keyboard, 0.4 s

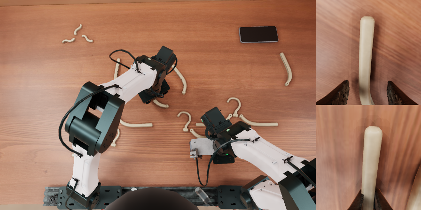R 175 916 135, 1 100 0, -6 0 100, 11. L -46 908 337, -5 100 7, 87 1 49, 39. Camera 930, -3 95 31, 100 3 0

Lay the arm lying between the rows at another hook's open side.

R> x11 L> d35 r16 w21 i3 j3
